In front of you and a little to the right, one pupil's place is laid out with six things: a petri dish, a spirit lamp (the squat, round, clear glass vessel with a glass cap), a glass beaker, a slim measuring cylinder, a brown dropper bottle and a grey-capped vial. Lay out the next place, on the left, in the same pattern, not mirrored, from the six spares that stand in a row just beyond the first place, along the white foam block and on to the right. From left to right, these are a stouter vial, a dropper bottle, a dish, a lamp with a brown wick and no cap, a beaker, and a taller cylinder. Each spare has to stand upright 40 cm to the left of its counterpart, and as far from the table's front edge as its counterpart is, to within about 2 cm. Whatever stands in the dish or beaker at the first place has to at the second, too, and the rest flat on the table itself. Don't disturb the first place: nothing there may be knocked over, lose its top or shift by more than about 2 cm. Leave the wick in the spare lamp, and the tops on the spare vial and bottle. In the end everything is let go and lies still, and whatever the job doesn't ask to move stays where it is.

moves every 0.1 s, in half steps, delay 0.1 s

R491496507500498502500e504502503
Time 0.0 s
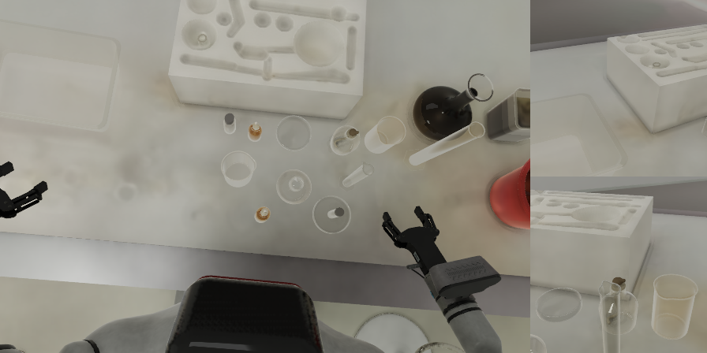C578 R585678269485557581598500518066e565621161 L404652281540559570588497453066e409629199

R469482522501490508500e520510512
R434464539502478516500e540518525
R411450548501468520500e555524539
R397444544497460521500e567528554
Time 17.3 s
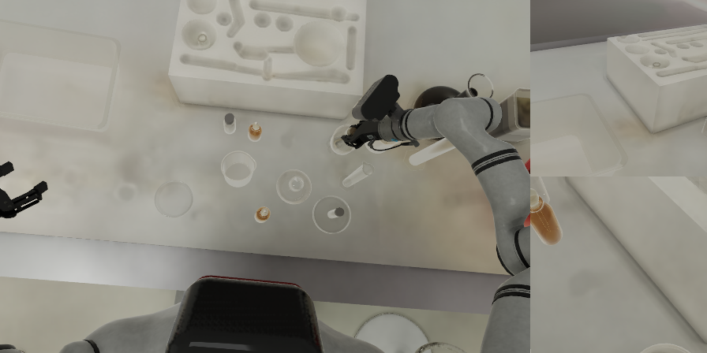C578 R564696319474594523565500576028e597606249 L404652281540559570588497453066e409629199

R500502498500500500485
R502490498
R502478498
R502472502
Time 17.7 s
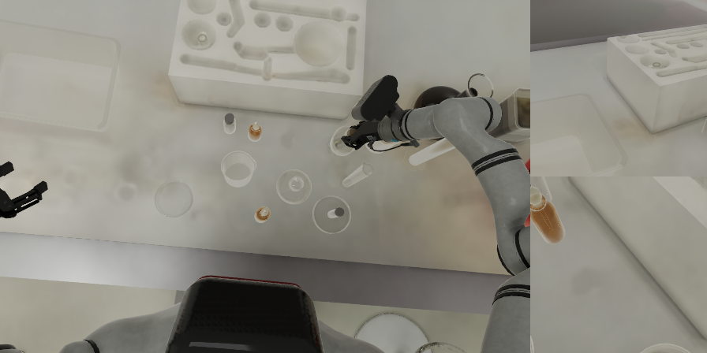C578 R564695318474594522564500577028e597605249 L404652281540559570588497453066e409629199

R501472506
R501482506
R501490506
R499494506
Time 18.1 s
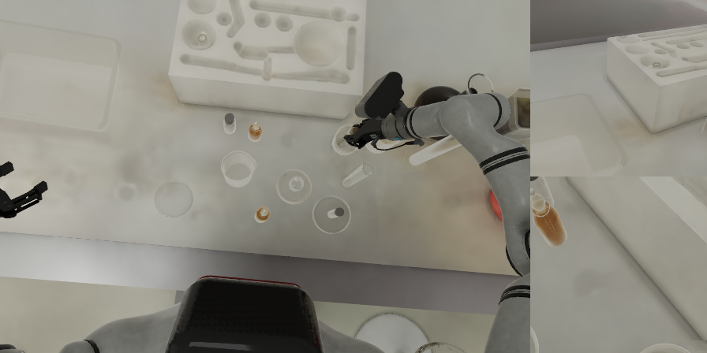C578 R564692318474594522564500576028e599604249 L404652281540559570588497453066e409629199

R499494506
R499494506
R499494506
R501496504
R501498504
hold
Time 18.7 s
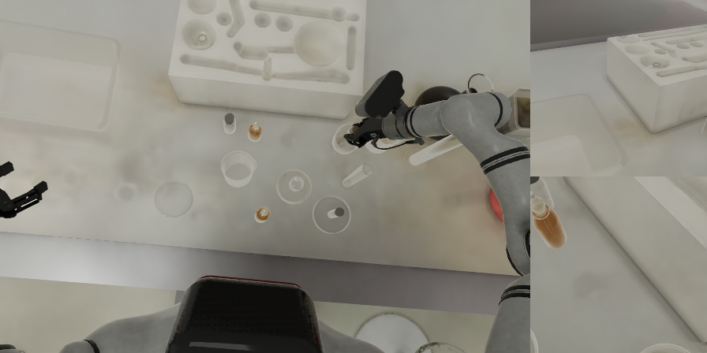C578 R564691318474594522565500576028e598604249 L404652281540559570588497453066e409629199

hold
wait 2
R453496508500496500490e478506517
R355486519498486502490e430518549
R274476515500474502490e386524569
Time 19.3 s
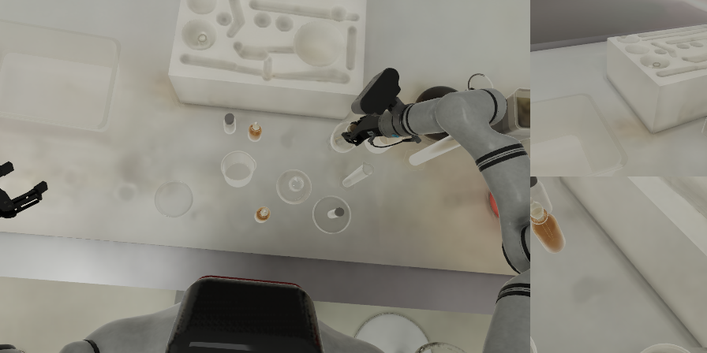C578 R558691320474594522564500577028e595604252 L404652281540559570588497453066e409629199

R299478502500476500490e394518554
R404492492500488498490e447508523
R483502496
R508506499
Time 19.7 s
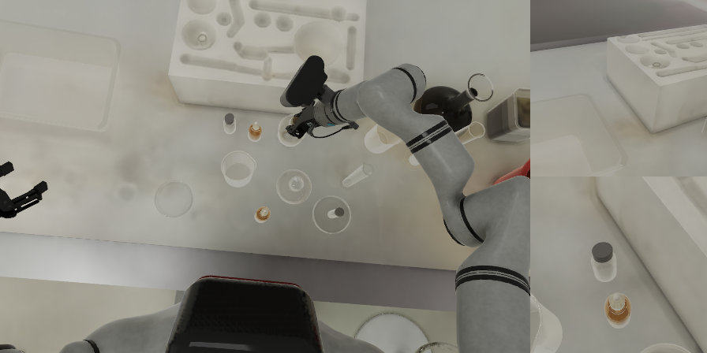C578 R528687321471594519555500583028e580607260 L404652281540559570588497453066e409629199

R504504498
R504504498
R504504498
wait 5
R500518500e498506498
R500550500e489516495
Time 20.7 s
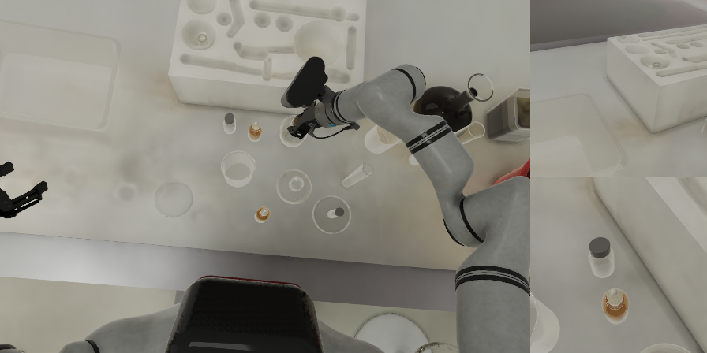C578 R529688321472594519555500583028e580607260 L404652281540559570588497453066e409629199

R500558498e487520494
R496532497e492512497
R494506501
hold
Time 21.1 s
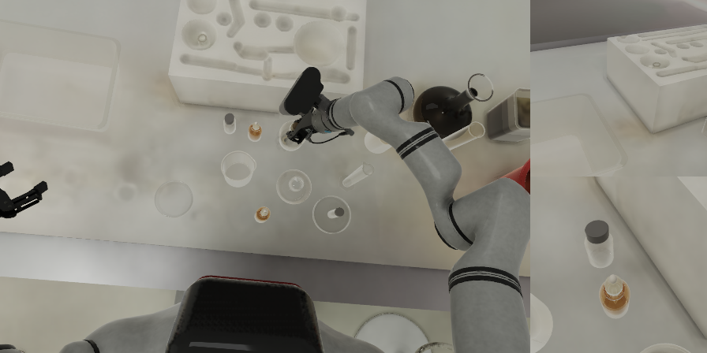C578 R529696321472594519555500583028e578610259 L404652281540559570588497453066e409629199

hold
hold
R500500500500498502523
R500500500500498500523
R502498502500502500518
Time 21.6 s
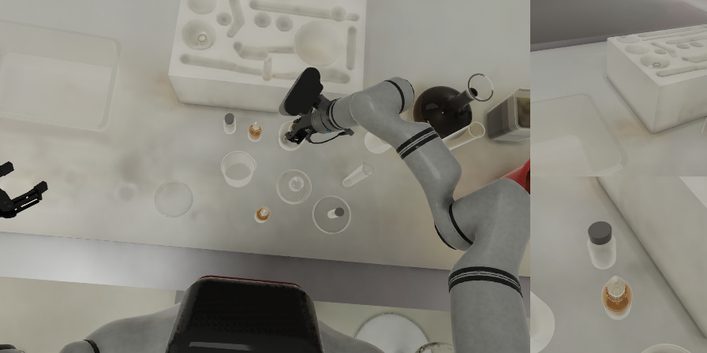C578 R528696321471594519555500584039e578610259 L404652281540559570588497453066e409629199

hold
R502488500
R506478499
R510456497
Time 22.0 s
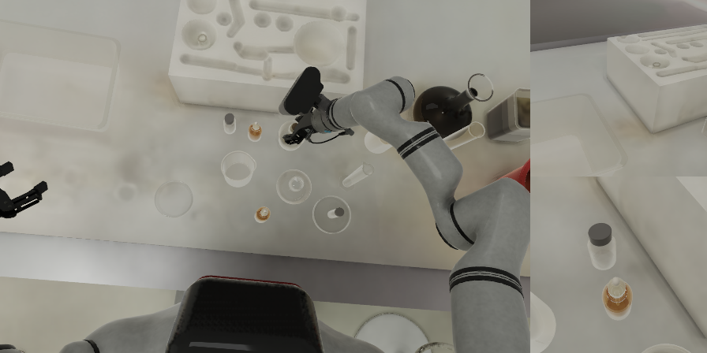C578 R528694321471594519555500584050e579609260 L404652281540559570588497453066e409629199

R513438494
R516428496
R518430496
R510456499
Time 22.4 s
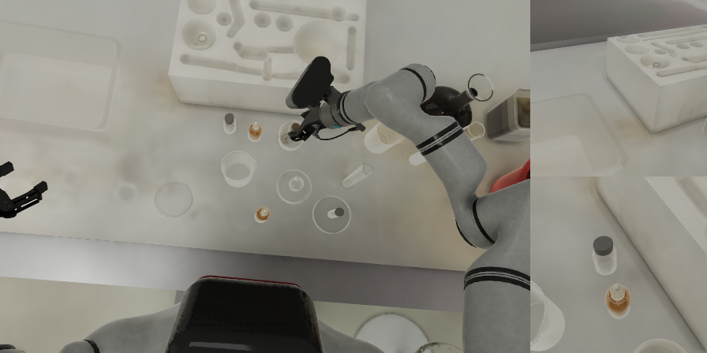C578 R530683319471594518555500583050e583605260 L404652281540559570588497453066e409629199

R506484501
hold
hold
hold
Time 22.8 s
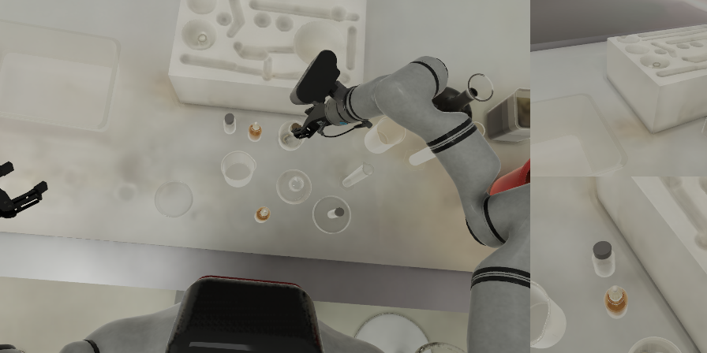C578 R531679319472594519555500584050e585603259 L404652281540559570588497453066e409629199

R504502501500504500500e501506496
R518508502500516502500e510524483
R541518503503534506500e519548461
R569524507505550507500e525566442
R602522511507564507500e525574426
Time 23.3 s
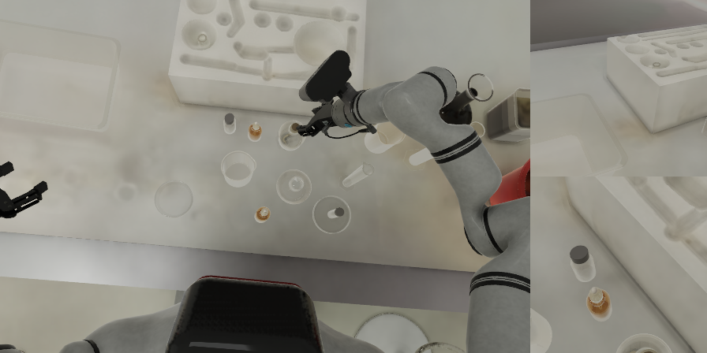C578 R537680321472593526569500572050e587609255 L404652281540559570588497453066e409629199

R633516511511576507500e520574417
R656510504513582504500e513568412
R662506491510578503500e506556419
R641502482508564501500e501542433
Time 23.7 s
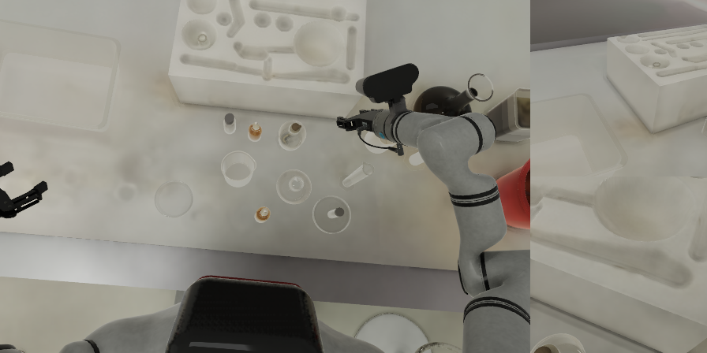C578 R565681324488588545597500526050e591622239 L404652281540559570588497453066e409629199

R592502480506540501500e500526456
R537502489502516500500e499512478
R505502495
R498500500
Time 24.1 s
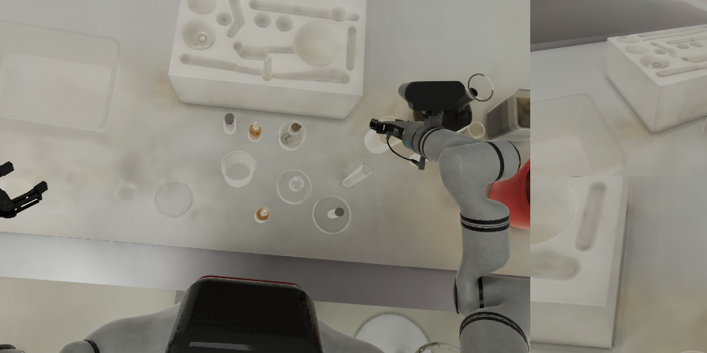C578 R581681321500587550600500501050e591627231 L404652281540559570588497453066e409629199

hold
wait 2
R499530504e483516490
R499588504e449542476
R497608494e440548469
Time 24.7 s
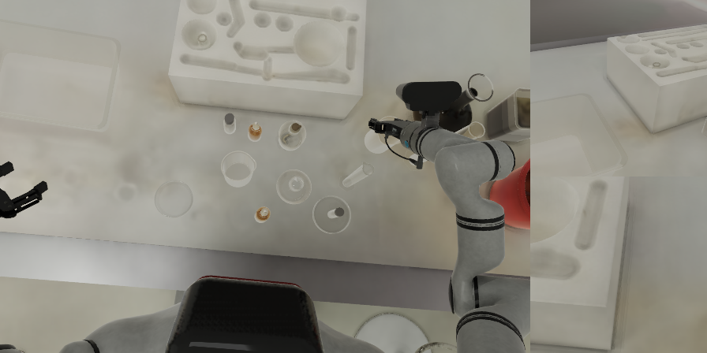C578 R581685322500586550600499502050e589628231 L404652281540559570588497453066e409629199

R492568487e465528478
R494516497
hold
hold
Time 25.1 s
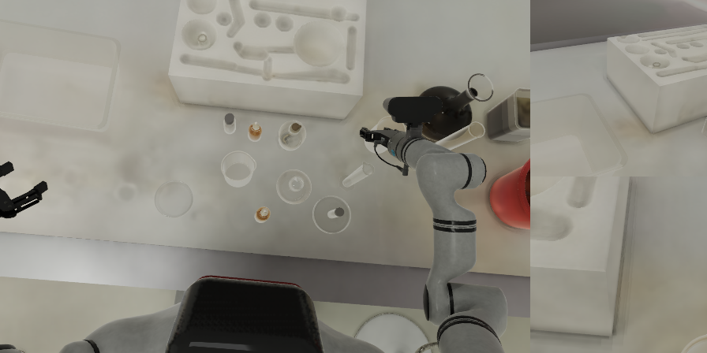C578 R580696321500587550600500501050e583633228 L404652281540559570588497453066e409629199

hold
R502500500500500500460
R500500500500500500460
R500500500500500500463
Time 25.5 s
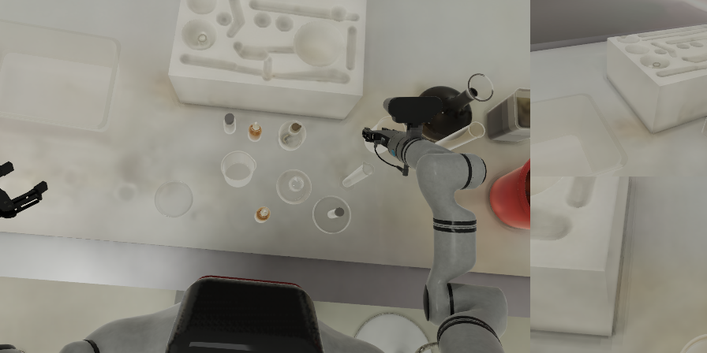C578 R580696321500587550600500501028e583633228 L404652281540559570588497453066e409629199

R500500500500500500482
R500500500500500502493
R500500498500500502494
R502502498500500500494
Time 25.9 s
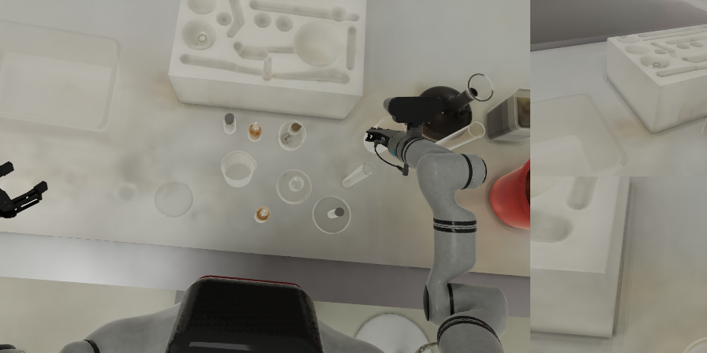C578 R580695321499587550600500501007e583633228 L404652281540559570588497453066e409629199

R502490498
R502480498
R500440502
R499404506
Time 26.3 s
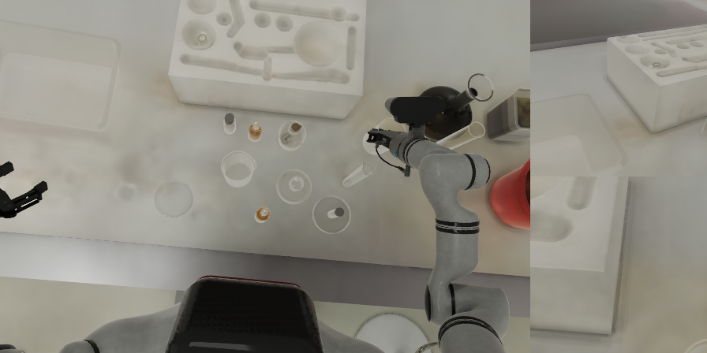C578 R580693320499587549600500501007e584633229 L404652281540559570588497453066e409629199

R500386512
R503390508
R501390506
R501388508
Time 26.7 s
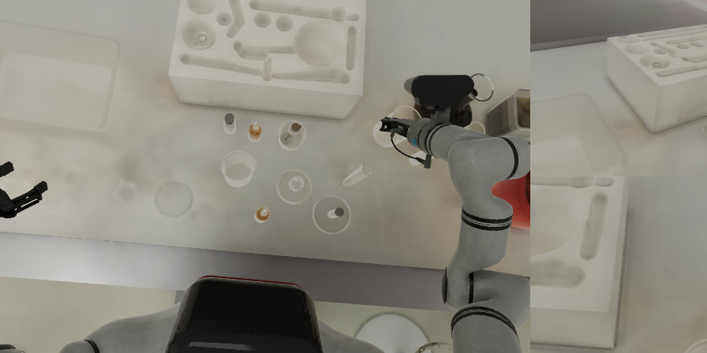C578 R580673320499587549600501500007e588627235 L404652281540559570588497453066e409629199

R499388508
R501388508
R499430506
R499472506
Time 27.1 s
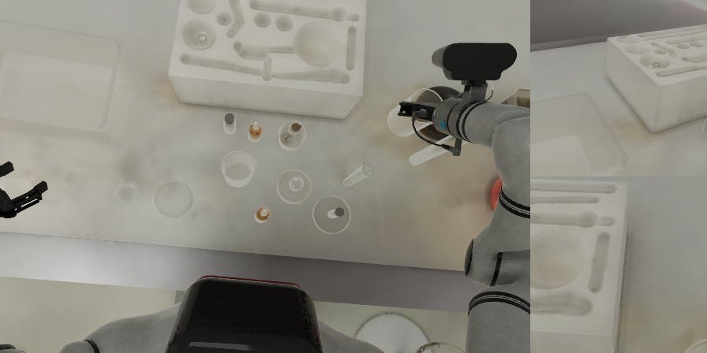C578 R581653321499587549600500501007e592618244 L404652281540559570588497453066e409629199

R498496500
R499496504
R499496504
R499496504
R498496502
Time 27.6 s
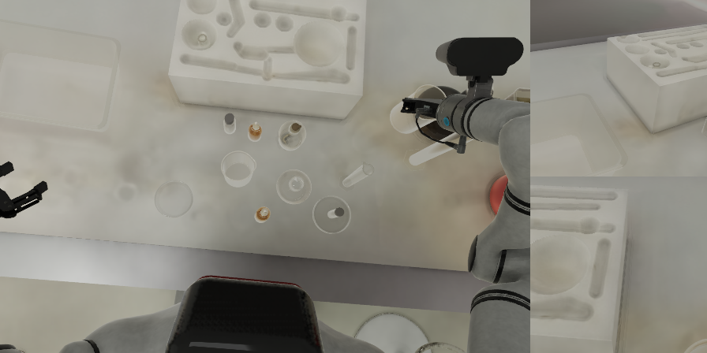C578 R581651321500587550600500501007e592616246 L404652281540559570588497453066e409629199

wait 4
R483500506500494500494e497498504
R434498521500480502494e488492520
R366496538501460506494e473482538
R304490541503442508494e459474554
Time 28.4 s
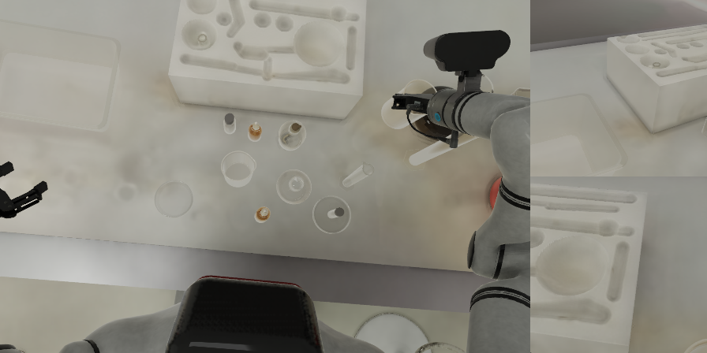C578 R572651324494587550599501511007e590614249 L404652281540559570588497453066e409629199

R257488527501432510494e444464564
R232488500499426508494e430454568
R226490473499426506494e420444567
R241492447499430504494e413438558
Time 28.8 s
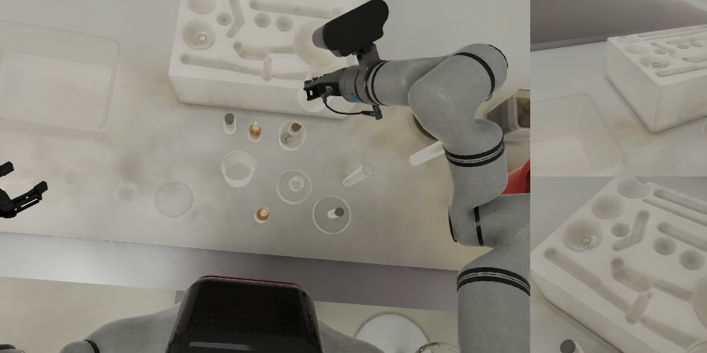C578 R523649327467586540583505556007e579606260 L404652281540559570588497453066e409629199

R267498431500436500494e407436548
R301502427502444498494e406434536
R336506430501454496494e410436524
R370506444503466496494e419442512
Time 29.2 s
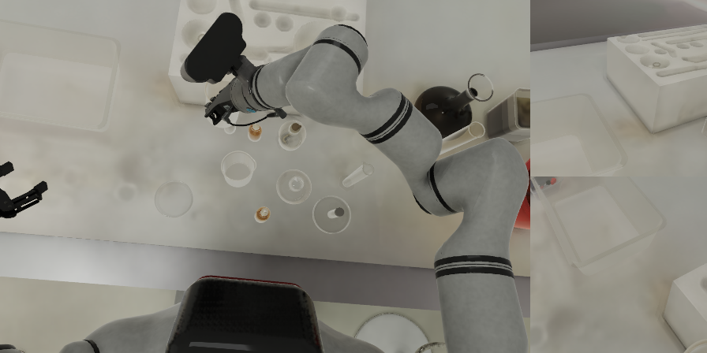C578 R479650314454586522552505586007e561594270 L404652281540559570588497453066e409629199

R400504460506476497494e432452505
R432504474506484497494e450466500
R462502487506490497494e467480498
R485502494e486492500
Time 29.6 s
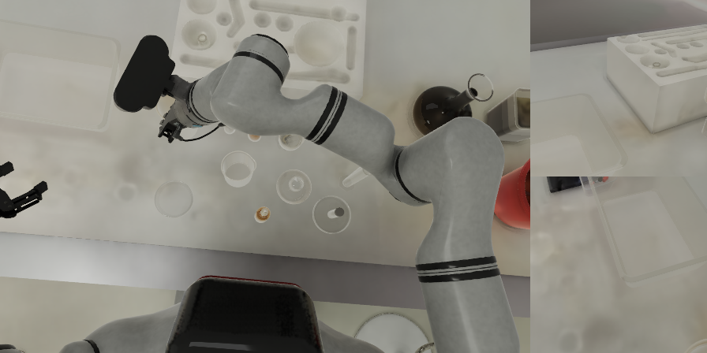C578 R462650307453586518537501593007e549585271 L404652281540559570588497453066e409629199

R498504498
hold
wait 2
R498522502498500500494e496510499
R493574505494502501494e489536493
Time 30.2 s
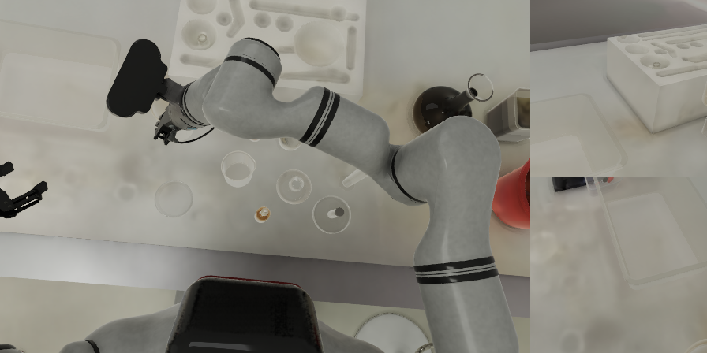C578 R460651307453586518536500593007e548585271 L404652281540559570588497453066e409629199

R493638505492502501494e480566486
R498678496e477586477
R502682488498502500494e476590471
R504654481502500500494e478576469
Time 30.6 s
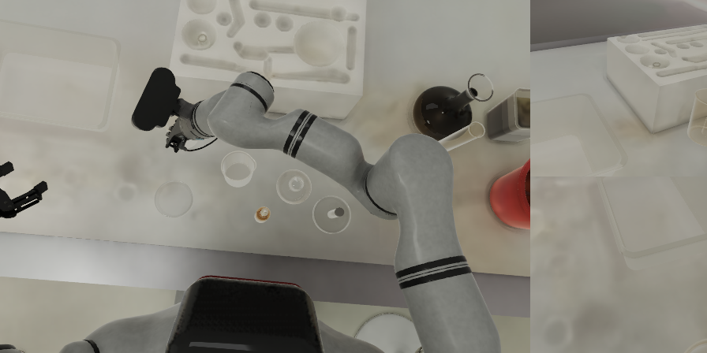C578 R460678309453587517537501593007e544596268 L404652281540559570588497453066e409629199

R502600484e483550476
R499540490e491522489
R497508494
R501504496
